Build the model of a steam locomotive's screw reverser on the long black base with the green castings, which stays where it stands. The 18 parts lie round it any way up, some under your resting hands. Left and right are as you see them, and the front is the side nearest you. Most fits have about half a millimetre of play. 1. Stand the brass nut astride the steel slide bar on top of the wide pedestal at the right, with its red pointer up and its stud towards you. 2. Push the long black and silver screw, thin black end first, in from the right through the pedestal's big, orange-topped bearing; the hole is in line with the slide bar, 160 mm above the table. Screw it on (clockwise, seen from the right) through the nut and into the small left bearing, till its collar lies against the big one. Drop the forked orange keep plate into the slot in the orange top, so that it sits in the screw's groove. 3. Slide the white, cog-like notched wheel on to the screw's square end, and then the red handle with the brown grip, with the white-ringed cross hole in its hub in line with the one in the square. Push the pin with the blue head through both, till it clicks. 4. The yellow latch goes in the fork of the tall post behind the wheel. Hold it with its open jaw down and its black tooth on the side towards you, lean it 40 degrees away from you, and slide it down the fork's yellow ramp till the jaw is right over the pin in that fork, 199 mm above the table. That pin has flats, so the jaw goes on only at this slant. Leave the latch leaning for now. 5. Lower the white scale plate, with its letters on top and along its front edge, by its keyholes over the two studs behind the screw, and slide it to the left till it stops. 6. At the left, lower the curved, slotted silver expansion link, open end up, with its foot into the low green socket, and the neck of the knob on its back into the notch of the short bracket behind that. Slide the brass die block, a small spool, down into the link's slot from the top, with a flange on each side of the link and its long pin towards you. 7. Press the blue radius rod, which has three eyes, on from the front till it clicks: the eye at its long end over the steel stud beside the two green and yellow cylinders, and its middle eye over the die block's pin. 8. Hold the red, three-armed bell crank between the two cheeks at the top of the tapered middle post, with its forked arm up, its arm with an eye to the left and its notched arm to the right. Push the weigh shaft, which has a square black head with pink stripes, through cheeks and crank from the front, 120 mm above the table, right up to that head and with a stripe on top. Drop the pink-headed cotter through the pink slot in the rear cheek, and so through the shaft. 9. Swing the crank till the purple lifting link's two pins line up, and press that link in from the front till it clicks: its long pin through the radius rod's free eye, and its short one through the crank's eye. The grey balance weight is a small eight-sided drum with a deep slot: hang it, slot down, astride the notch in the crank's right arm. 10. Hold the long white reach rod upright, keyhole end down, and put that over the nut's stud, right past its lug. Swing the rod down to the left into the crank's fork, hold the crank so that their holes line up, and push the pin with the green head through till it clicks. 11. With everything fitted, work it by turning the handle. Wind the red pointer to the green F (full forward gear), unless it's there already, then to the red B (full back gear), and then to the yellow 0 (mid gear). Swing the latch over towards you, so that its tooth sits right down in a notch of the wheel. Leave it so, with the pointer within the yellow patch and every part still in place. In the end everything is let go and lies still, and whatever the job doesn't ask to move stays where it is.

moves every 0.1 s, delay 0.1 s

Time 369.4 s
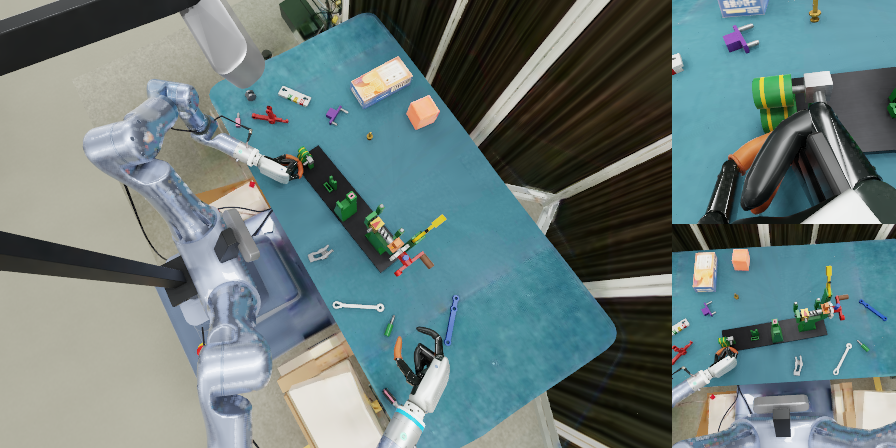C576 R538689235459500591591500541038e457661165 L470759367562559553557512419000e403683375

L505500505
L505500506
L504500506
L504500506
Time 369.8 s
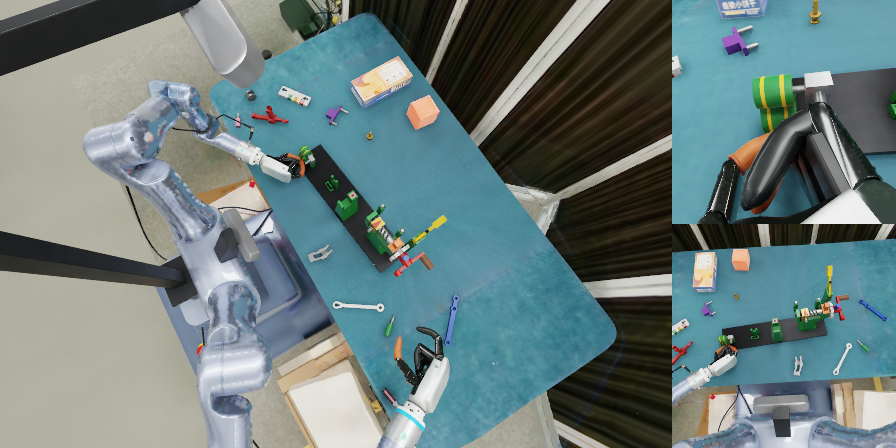C576 R538689235459500591591500541038e457661165 L471759368562559552557512419000e403683375

L504500506
L505500506
L503500505
L502500504
